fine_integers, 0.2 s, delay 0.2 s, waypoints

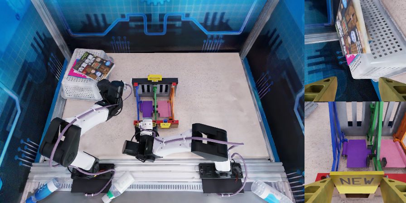R 205 48 106, 92 1 -38, 2 -100 1, 51. L 387 266 173, 79 48 -38, -33 -20 -92, 46. Camera -151 12 970, 49 1 -87, 0 -100 -1
20501,4754,10558,-26108,-292,-17428,5055,38691,26640,17320,-17634,9980,-6659,4550

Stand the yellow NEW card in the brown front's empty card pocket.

20970,4795,9734,-26161,-122,-17392,4006,38700,26633,17319,-17551,9986,-6679,4486
